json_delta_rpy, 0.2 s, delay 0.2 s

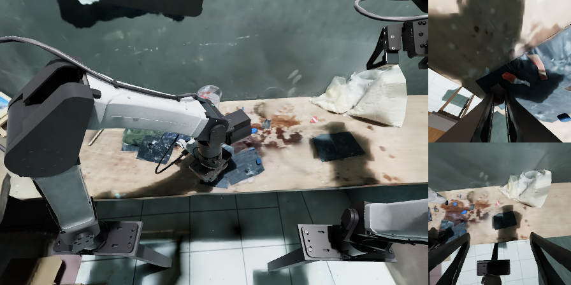R 274 -359 320, 49 -1 -87, -2 -100 0, 98. L 173 21 22, -1 1 -100, 76 -65 -1, 20. Camera -90 -9 559, 58 4 -81, 2 -100 -3

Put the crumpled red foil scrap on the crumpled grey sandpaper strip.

{"right": {"grip": 0.96}, "left": {"rotation": {"roll": -0.1, "pitch": 0.0, "yaw": 0.1}, "grip": 0.16}}
